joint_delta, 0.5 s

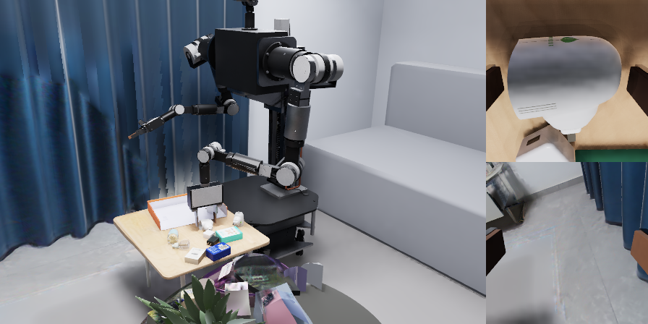R joints 68 -79 -76 -114 32 27 1, 476 -471 249, 93 0 -36, -12 -95 -30, 74. L joints -93 -94 147 -93 0 98 42, 417 188 33, 0 0 -100, -99 15 0, 73. Torso joints 406. Base. Camera 1196 1642 898, -52 -78 -34, -83 55 0

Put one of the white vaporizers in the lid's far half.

L504500497526503473503459 B500500500
